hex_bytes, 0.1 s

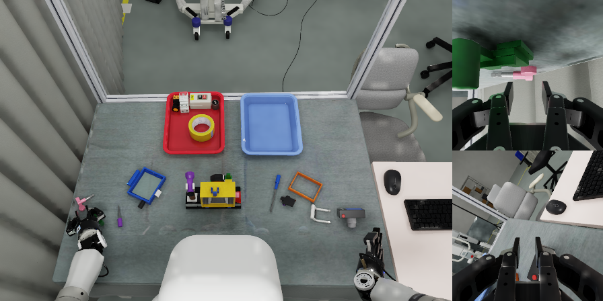R 498 1127 328, 44 26 86, 44 77 -46, 23. L -535 1255 449, -48 49 73, -84 -2 -53, 37. Camera 1292, 0 87 49, 100 0 0

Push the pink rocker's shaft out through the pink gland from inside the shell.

800800800800800800BC38037F580380C8007FD92E
